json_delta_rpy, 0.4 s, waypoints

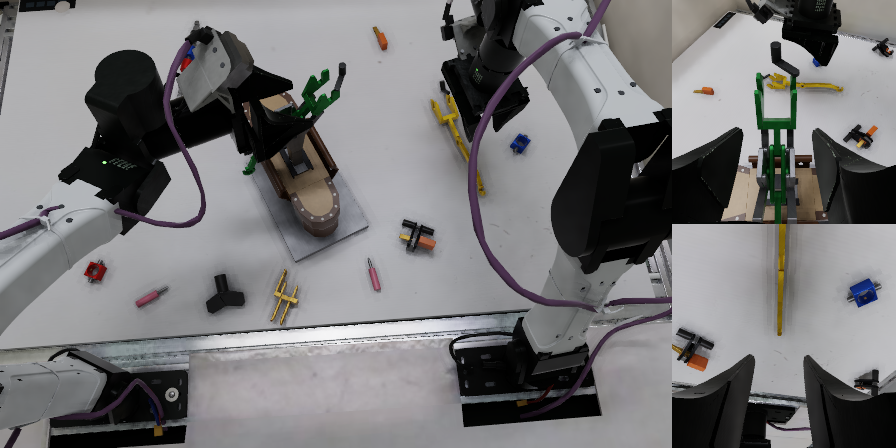R 355 -272 119, 9 0 -100, 27 -96 2, 41. L 332 8 254, 38 -92 -10, -93 -38 0, 60. Camera -30 -28 804, 33 -1 -94, -7 -100 -1

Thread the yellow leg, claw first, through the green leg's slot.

{"right": {"position": {"x": -3.5, "y": -2.0, "z": -24.9}, "rotation": {"roll": 0.6, "pitch": 2.1, "yaw": -0.6}, "grip": 0.47}}
